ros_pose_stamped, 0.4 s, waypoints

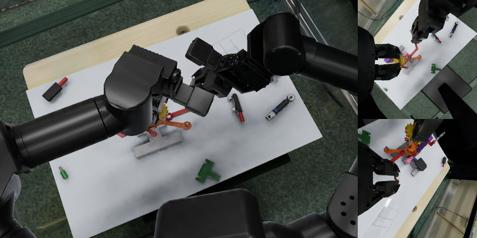R 449 -145 125, 37 35 -86, 69 -72 0, 16. L 395 -23 209, 0 0 -100, -69 73 0, 16. Camera 131 40 1046, 25 -12 -96, -39 -92 1
right_pose: {position: {x: 0.4487, y: -0.1453, z: 0.1250}, orientation: {x: -0.896, y: -0.358, z: -0.245, w: 0.099}}
right_gripper: {position: 0.0159}
left_pose: {position: {x: 0.3950, y: -0.0230, z: 0.2094}, orientation: {x: 0.369, y: -0.930, z: 0.001, w: 0.002}}
left_gripper: {position: 0.0159}

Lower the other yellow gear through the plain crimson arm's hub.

right_pose: {position: {x: 0.4497, y: -0.1366, z: 0.1292}, orientation: {x: -0.898, y: -0.345, z: -0.261, w: 0.084}}
right_gripper: {position: 0.0000}
left_pose: {position: {x: 0.3989, y: -0.0192, z: 0.2098}, orientation: {x: 0.357, y: -0.934, z: 0.003, w: 0.011}}
left_gripper: {position: 0.0000}
